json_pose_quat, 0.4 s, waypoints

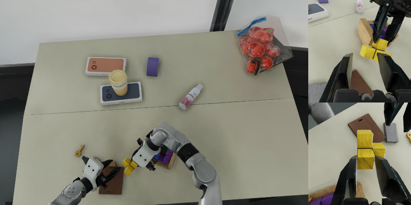R 263 80 105, -41 56 -72, 58 77 27, 24. L 247 152 127, 64 -65 -41, -63 -75 19, 36. Camera 48 -8 1058, 43 3 -90, 3 -100 -2
{"right": {"position": [0.263, 0.080, 0.105], "rotation": [0.294, -0.248, -0.893, -0.233], "gripper": 0.024}, "left": {"position": [0.247, 0.152, 0.127], "rotation": [0.259, 0.804, -0.241, 0.478], "gripper": 0.036}}

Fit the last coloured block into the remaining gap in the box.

{"right": {"position": [0.266, 0.073, 0.125], "rotation": [0.416, -0.322, -0.801, -0.286], "gripper": 0.009}, "left": {"position": [0.247, 0.139, 0.141], "rotation": [0.395, 0.748, -0.171, 0.506]}}
